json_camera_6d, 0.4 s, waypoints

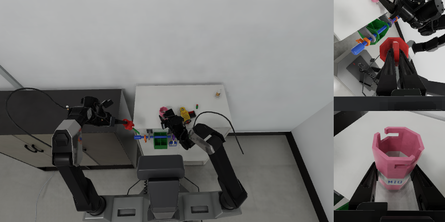R -17 22 1060, -48 -56 68, 87 -43 26, 48. L -209 58 900, 84 14 52, 53 -3 -85, 6. Camera 958, 1 -52 -86
{"right": {"position": [-0.017, 0.022, 1.060], "rotation": [-0.150, -0.712, -0.686, 0.866, -0.429, 0.255], "gripper": 0.048}, "left": {"position": [-0.209, 0.058, 0.900], "rotation": [0.103, -0.990, 0.099, 0.532, -0.029, -0.846], "gripper": 0.006}}

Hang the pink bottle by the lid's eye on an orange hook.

{"right": {"position": [-0.015, 0.000, 1.022], "rotation": [-0.130, -0.698, -0.704, 0.867, -0.424, 0.261], "gripper": 0.003}, "left": {"position": [-0.209, 0.058, 0.900], "rotation": [0.100, -0.991, 0.092, 0.538, -0.023, -0.843], "gripper": 0.000}}
